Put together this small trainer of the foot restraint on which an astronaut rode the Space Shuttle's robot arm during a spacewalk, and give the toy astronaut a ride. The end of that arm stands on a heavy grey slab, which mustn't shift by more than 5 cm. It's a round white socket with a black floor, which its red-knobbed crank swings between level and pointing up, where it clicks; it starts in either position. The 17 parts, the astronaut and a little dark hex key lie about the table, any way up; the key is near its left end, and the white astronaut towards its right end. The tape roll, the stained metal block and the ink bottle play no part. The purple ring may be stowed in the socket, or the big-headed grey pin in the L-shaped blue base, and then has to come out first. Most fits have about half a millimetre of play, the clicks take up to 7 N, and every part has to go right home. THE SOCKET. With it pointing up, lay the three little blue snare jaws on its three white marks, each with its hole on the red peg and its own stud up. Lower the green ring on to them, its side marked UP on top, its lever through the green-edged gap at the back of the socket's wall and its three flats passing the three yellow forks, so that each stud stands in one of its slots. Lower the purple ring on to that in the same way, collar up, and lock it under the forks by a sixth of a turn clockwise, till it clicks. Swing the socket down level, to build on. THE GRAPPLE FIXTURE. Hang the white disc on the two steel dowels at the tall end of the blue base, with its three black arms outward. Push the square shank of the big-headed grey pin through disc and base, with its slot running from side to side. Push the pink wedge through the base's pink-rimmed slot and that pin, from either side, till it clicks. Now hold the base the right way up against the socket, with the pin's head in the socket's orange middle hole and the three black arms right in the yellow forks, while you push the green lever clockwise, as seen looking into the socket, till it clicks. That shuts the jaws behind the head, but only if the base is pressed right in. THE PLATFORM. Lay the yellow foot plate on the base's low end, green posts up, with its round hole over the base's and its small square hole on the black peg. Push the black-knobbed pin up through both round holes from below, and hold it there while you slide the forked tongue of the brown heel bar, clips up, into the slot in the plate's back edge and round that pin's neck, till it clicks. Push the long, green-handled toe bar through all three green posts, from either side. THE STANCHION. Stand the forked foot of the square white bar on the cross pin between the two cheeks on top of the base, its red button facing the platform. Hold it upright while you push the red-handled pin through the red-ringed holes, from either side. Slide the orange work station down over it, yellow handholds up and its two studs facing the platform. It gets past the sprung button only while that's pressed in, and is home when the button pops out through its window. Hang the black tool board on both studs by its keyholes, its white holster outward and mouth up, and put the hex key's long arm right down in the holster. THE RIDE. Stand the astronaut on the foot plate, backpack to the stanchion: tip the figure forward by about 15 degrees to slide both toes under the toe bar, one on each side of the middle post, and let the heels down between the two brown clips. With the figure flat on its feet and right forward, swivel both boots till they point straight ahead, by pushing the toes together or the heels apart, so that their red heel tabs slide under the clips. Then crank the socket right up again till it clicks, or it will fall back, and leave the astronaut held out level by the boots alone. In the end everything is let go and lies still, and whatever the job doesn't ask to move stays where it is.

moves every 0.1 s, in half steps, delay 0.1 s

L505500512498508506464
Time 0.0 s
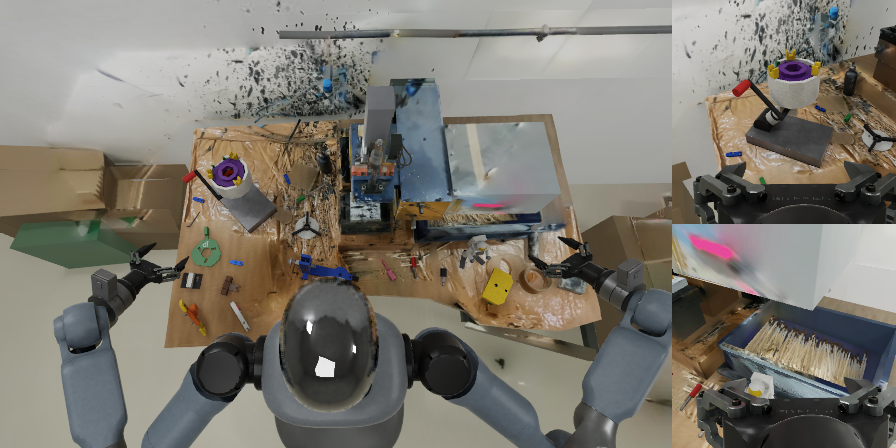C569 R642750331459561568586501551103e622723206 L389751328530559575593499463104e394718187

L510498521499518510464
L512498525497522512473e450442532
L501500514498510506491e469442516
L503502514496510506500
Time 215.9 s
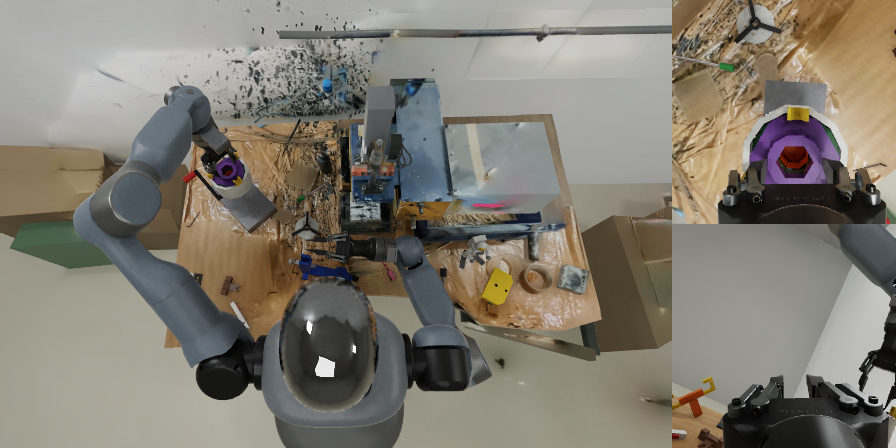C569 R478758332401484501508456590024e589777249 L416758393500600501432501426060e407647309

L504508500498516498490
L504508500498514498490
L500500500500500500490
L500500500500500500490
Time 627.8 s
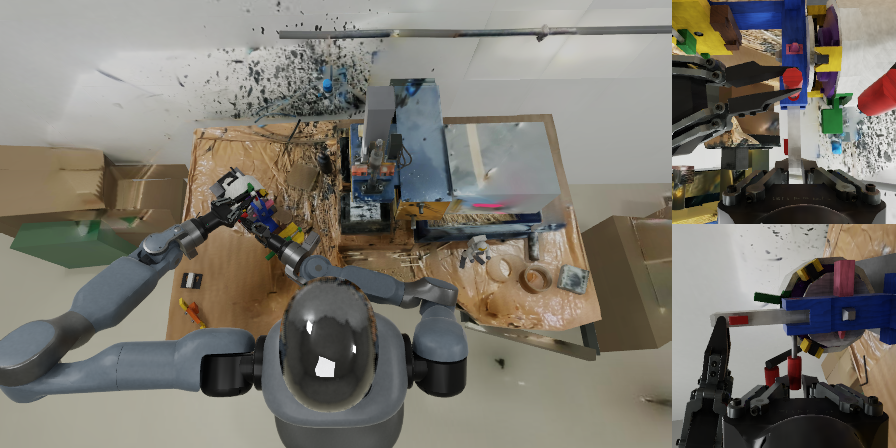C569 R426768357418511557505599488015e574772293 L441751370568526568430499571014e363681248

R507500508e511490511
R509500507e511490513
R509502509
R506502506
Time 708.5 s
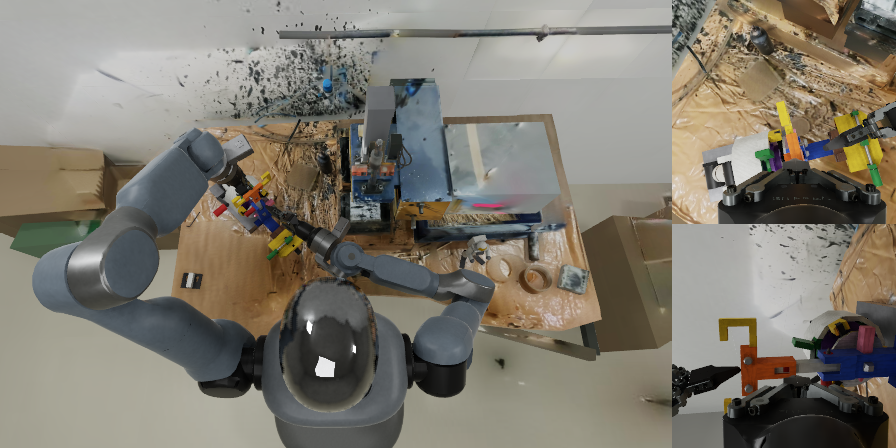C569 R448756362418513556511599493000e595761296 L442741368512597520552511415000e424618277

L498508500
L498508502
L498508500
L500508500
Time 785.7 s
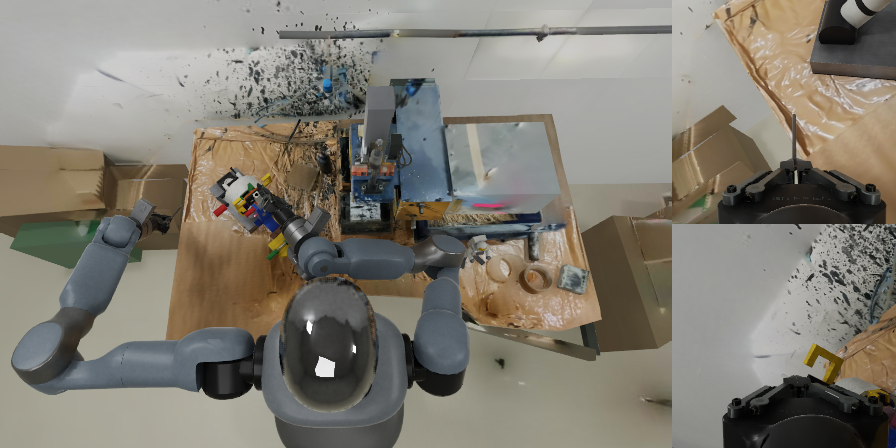C569 R445736370439523576552584516000e575751319 L359799370501587549584525453005e362696250

R498498496 L492478495501504516496
R498498496 L492478495501504516496
R498498496 L496482494501502512496
R501498492 L496482496501504512496
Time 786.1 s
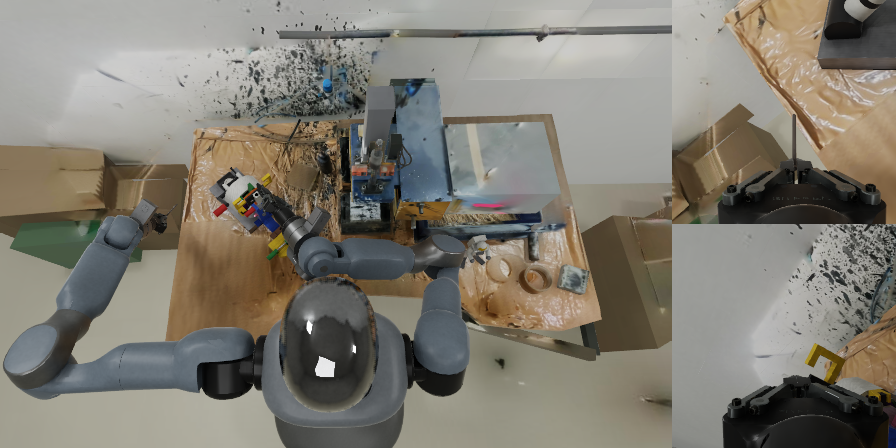C569 R445736370439523576552584517000e575751319 L356794369493586551580535452005e362692248

R507496487 L496478496503504516496
R509496485 L494474496503504516496
R511498487 L498476496501506514496
R509500489 L496480498501504512496
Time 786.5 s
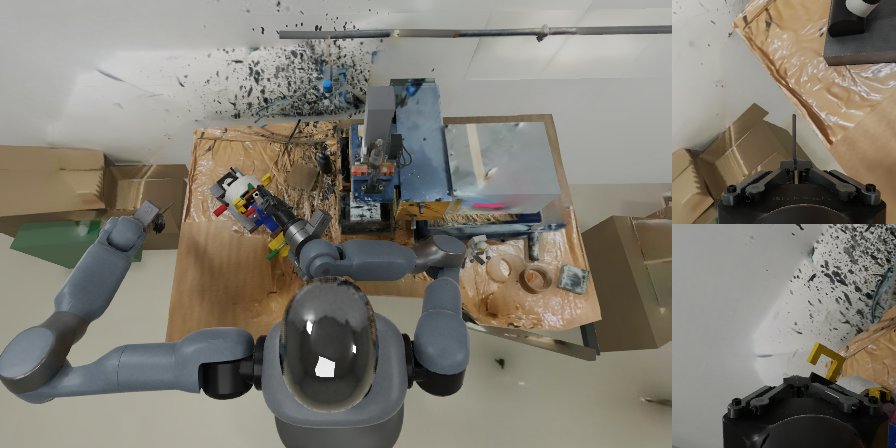C569 R446734368439522576552584517000e576751318 L354789369484584553574545450005e362688246

R513500485 L498478500503504512496
R516500479 L498476500503504514496
R518498475 L496474498503504516496
R518496475e513514483 L498474500503504514496e506470502
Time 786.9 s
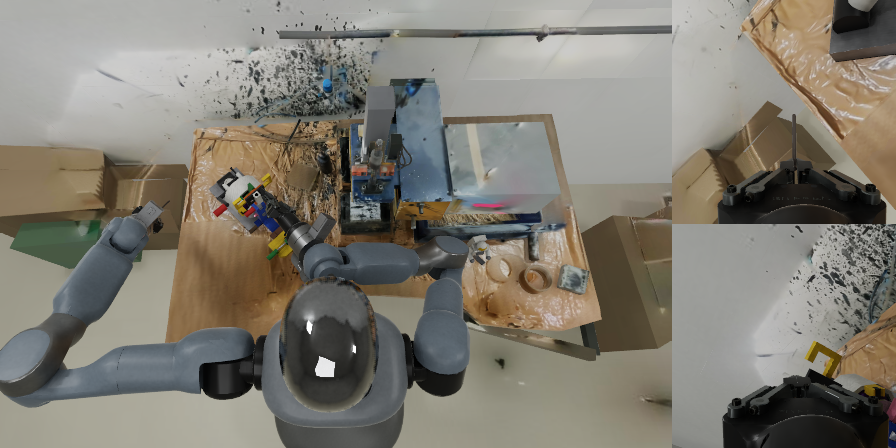C569 R449734365439522576552584517000e577751318 L353784369479581555569552450005e363684246

R518496477e511514483 L498474498501504514496e506466504
R515508481498498504500 L500478498501506514496
R511516485497496508500 L502476498501506516496
R511526485493496509500 L500474500503506516496
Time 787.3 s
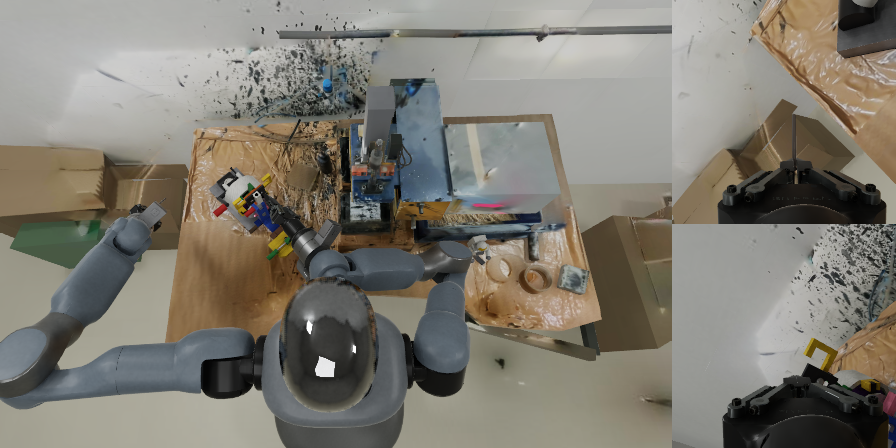C569 R452734361437521575550585517000e580754314 L352778369472577557561560449005e364679245

R509526485491498509500 L504474500503506514496
R507522489492498507500e513528463 L502480498501504512496e509466507
R507524491492496507500e517530457 L502478500501504514496e511462511
R507528491491496509500 L502476500501506514496
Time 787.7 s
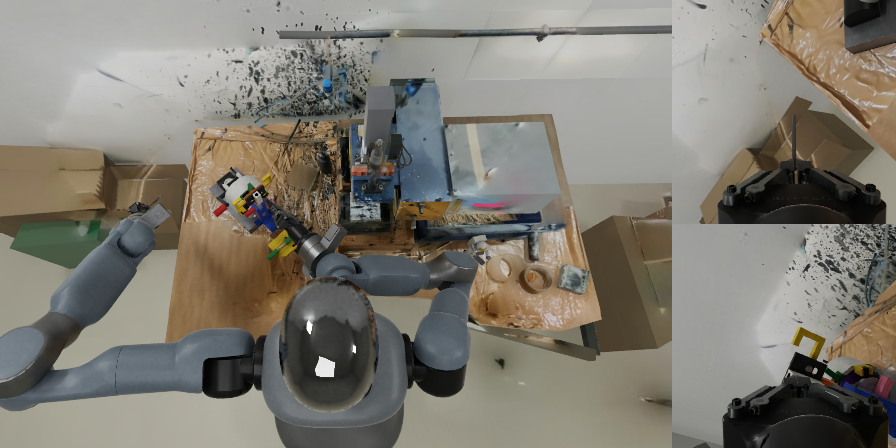C569 R453738358434521572544588514000e585758308 L352773369466572560553567449005e365674245

R507530491491498511500 L504476498501506514496
R507530489491498511500 L502474500503506516496
R507530491493496509500 L504480500503506514496e513462513
R508528493493496509500e521518456 L504480500501506512496e517452517
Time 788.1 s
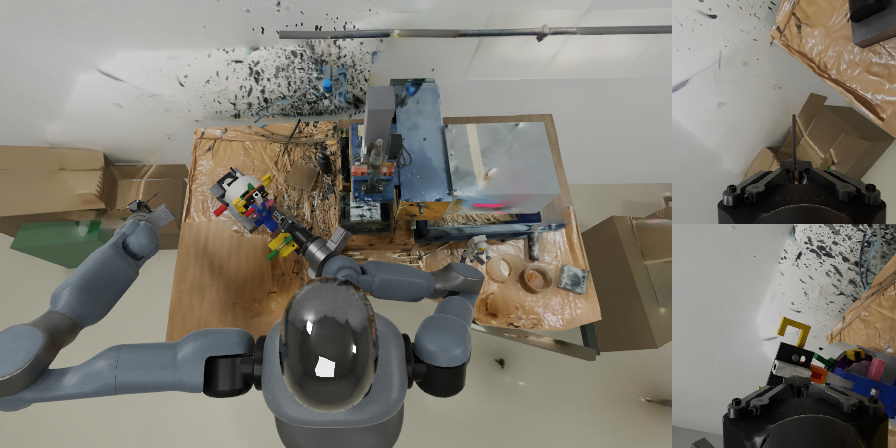C569 R453743356430520569537592510000e589762300 L352767369461567563544574449005e367669246

R508532493491498509500e518520452 L506476500501506514496
R507534491489498509500 L506474502501506514496
R509534491491496509500 L508476501501508514496e519458517
R510530493493496509500 L504476502503506512496e524452522
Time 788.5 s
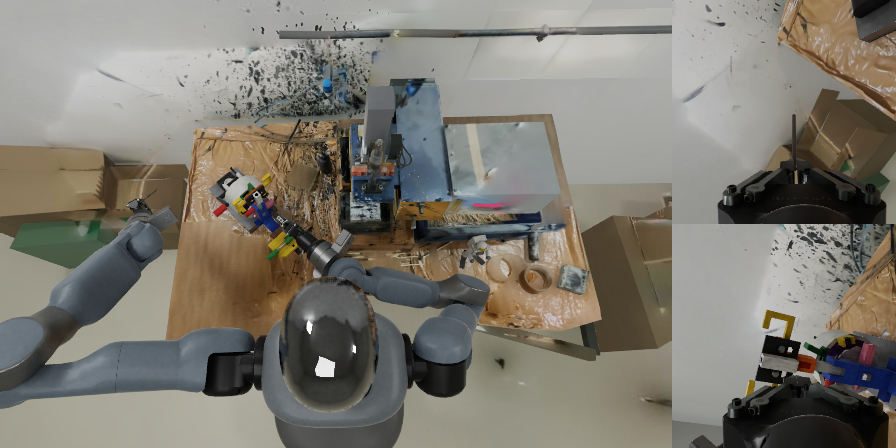C569 R454748354427519565530595506000e593764293 L352761370457562566534578448005e370661248

R508532493493498509500 L506480500501506512496
R506530494491498509500 L508478501501508514496
R507536491491496509500 L508474503501508516496e524460522
R510532493491496509500 L508476501501506514496e530452530
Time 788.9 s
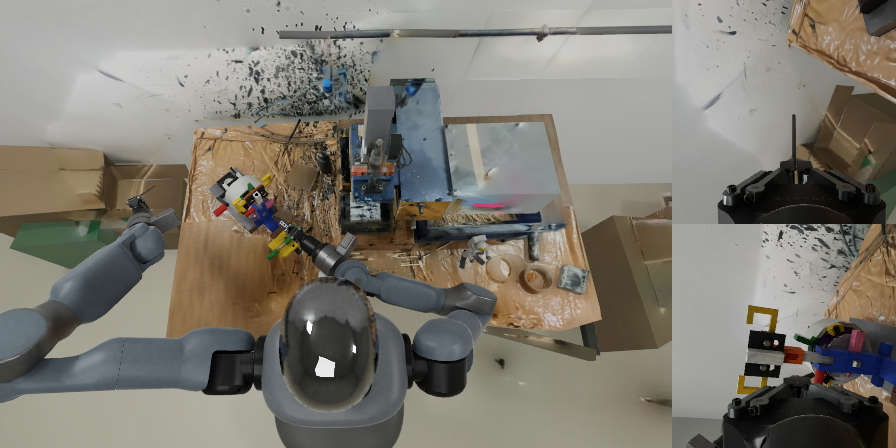C569 R455753352423517562523597502000e597765286 L353755370454556569524582449005e374654251

R510534493490498507500 L510480501501506512496
R508528493493498509500e511508465 L510482501501508512496
R505532492491496509500e511508461 L510478501501508514496e530462526
R508536493491496509500 L508476501501506514496e537454535
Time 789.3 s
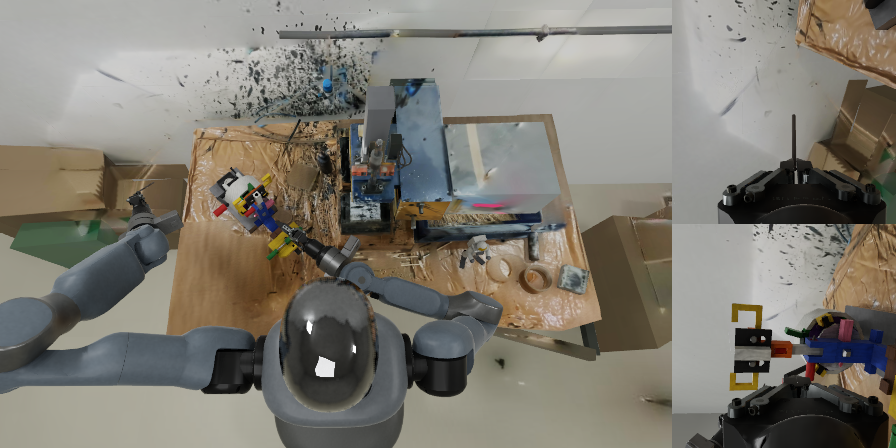C569 R456758350420515558515599496000e601766280 L354749371452550573513586450005e379646255

R510534493491498509500 L512478501501508514496
R510534493492498507500 L512482501501508512496
R506520496 L510482501501508512496e532468530
R504512502 L510478503501508514496e541462537
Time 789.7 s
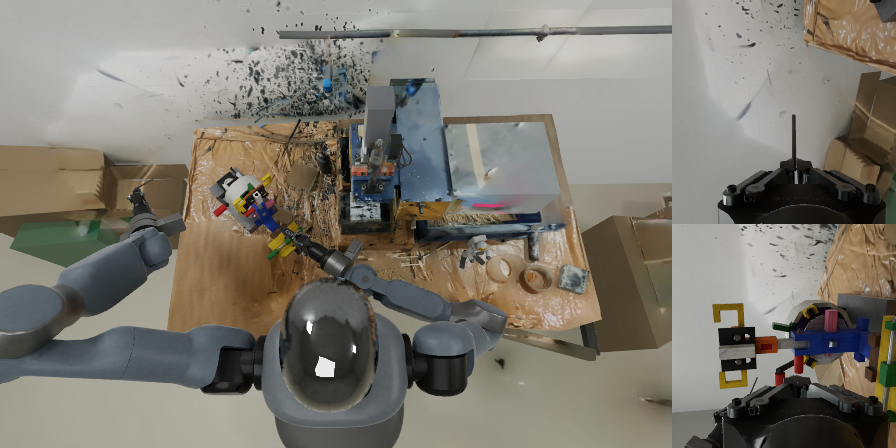C569 R457763348418513556510599492000e602766275 L356744372452544576503587451005e384640259

R502504502 L512480501501508514496
R500504500 L514482501501508514496
L510482501501506512496e536472529
L512482501501506512496e545468539
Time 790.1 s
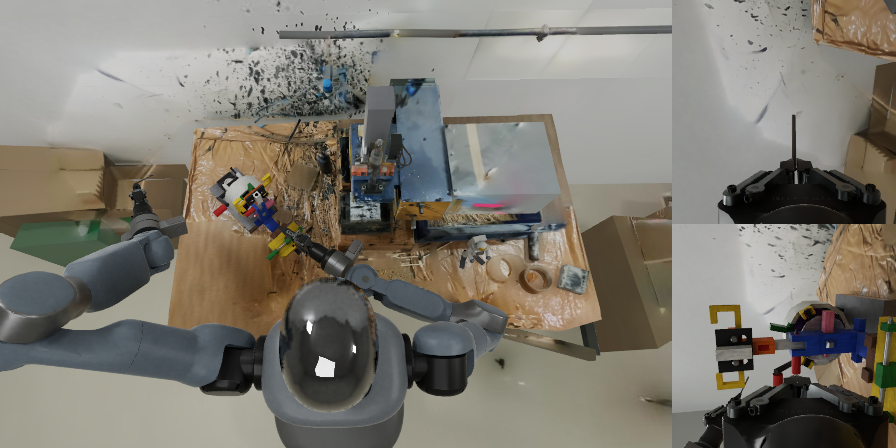C569 R457763348418513556510599492000e603766275 L358738373452537579491588453005e391634264

L512482501499508514496
L514484501499510512496
L514478503501510514496
L512482501501508512496e541478533
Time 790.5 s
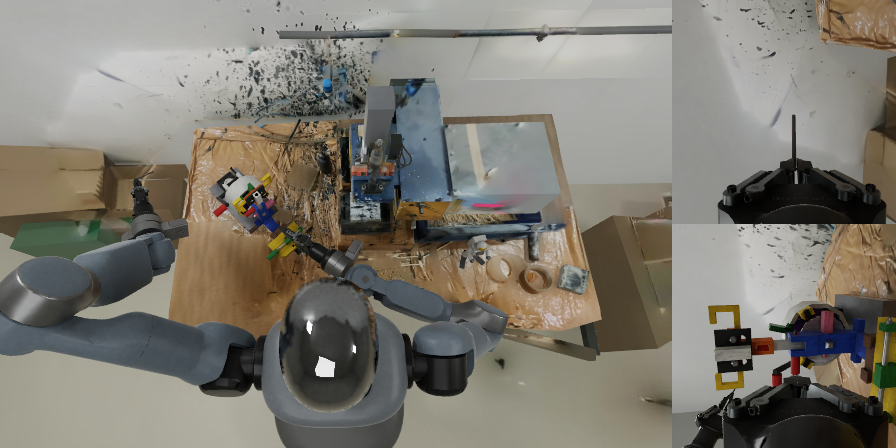C569 R457763348418513556510599492000e603766275 L361734374454533582481587454005e397630268

L514482501501508512496e549476540
L514484501499508514496
L516484501501508512496
L516482503501510514496e536488527
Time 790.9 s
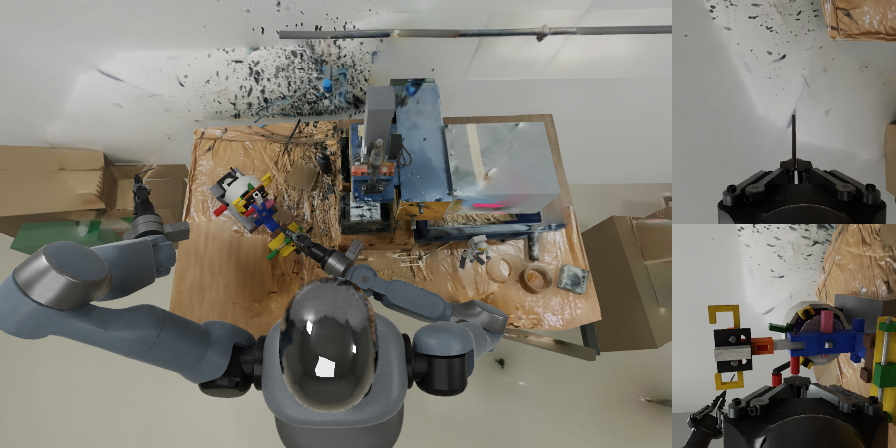C569 R457764348418513556510599492000e603766275 L364728374456526586469585458005e405626273

L512486503501508510496e541486535
L514490503499508510496
L516486501499508512496
L518482503501510514496
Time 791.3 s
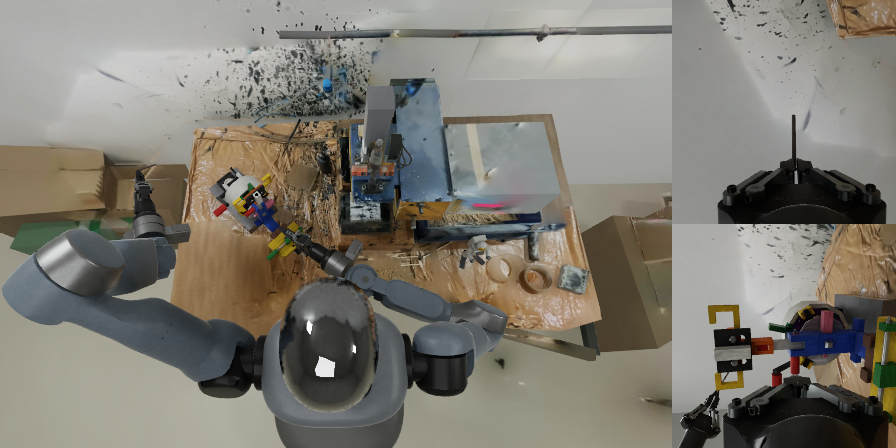C569 R457764348418513556510599492000e603766275 L367725375459523588461583461005e410624277

L518482503501510514496e541492531
L512490501499508510496e545492537
L516492501499508512496
L518488501499510512496
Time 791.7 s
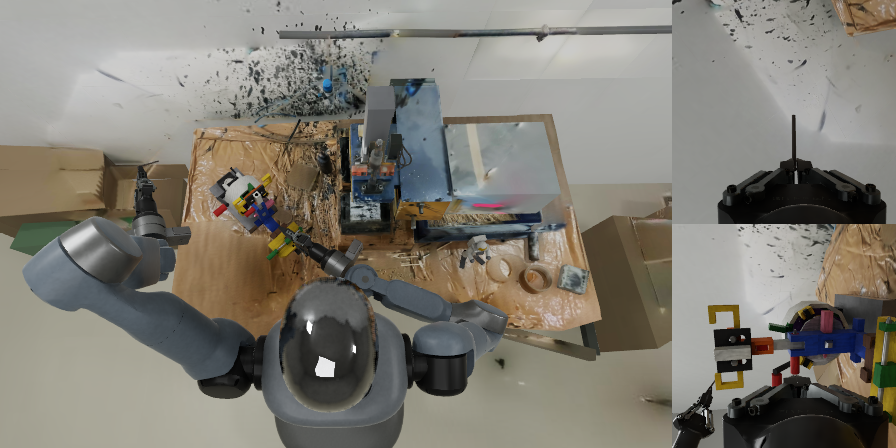C569 R457764348418513556510599492000e603766275 L370720376463518591451580465005e417622281

L522486502499512512496
L520482502501512514496e532498524
L514490503501508510496e530500526
L514496501499508510496
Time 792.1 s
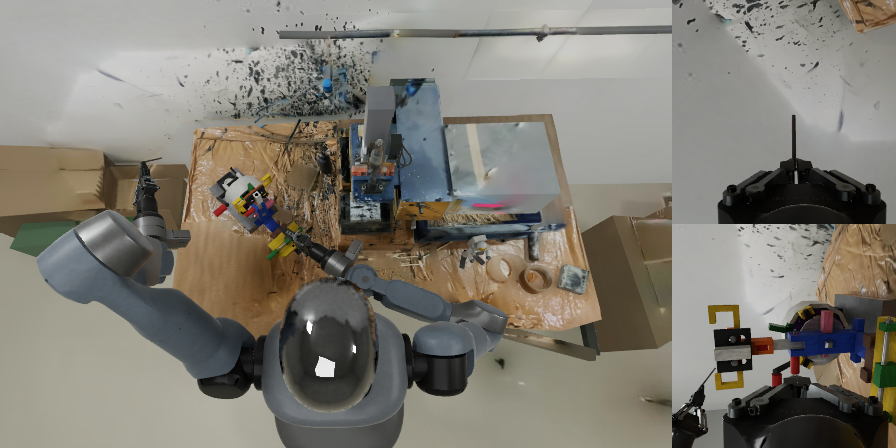C569 R457764348418513556510599492000e603766275 L374716377469514594441575470005e421621283

L520490500499510512496
L522486502499512514496
L524486502499512514496
L512494501501506508496
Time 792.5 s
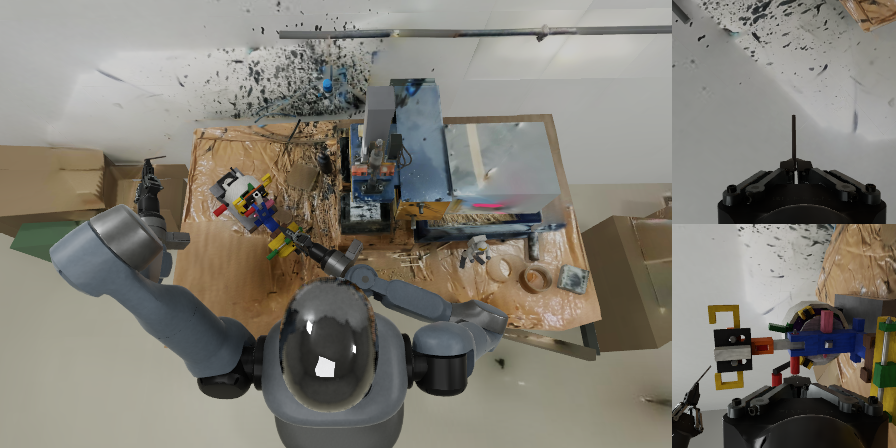C569 R457764348418513556510599492000e603766275 L379713377476511596432569475005e425621286

L516496501501508508496
L522494502499512512496
L524490502499512514496
L524490502499512514496
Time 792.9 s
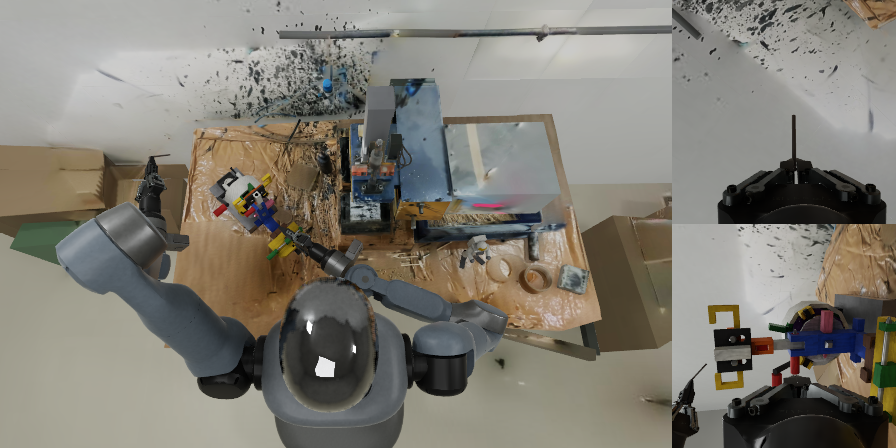C569 R457764348418513556510599492000e603766275 L383710378482509598425563481005e427621286

L526492500499514514496
L526492500499514514496
L524492500497514514496e499496490
L524492502499512512496e495494484
